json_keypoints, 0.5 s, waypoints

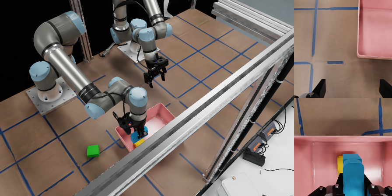R 659 -170 134, 0 -2 -100, -100 8 0, 30. L 497 111 187, 38 -2 -93, -2 -100 1, 87. Camera 1143 -543 1172, -48 42 -77, 65 76 1
{"right": {"points": [658.6, -167.4, 253.9, 683.7, -172.1, 133.9, 633.5, -168.1, 133.9]}, "left": {"points": [451.4, 113.0, 297.9, 495.4, 57.1, 187.4, 497.9, 164.2, 186.1]}}

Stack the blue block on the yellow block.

{"right": {"points": [658.5, -167.9, 187.2, 673.2, -171.8, 67.2, 643.6, -169.5, 67.2]}, "left": {"points": [517.2, 106.0, 321.2, 568.5, 81.5, 202.7, 490.7, 155.5, 202.3]}}
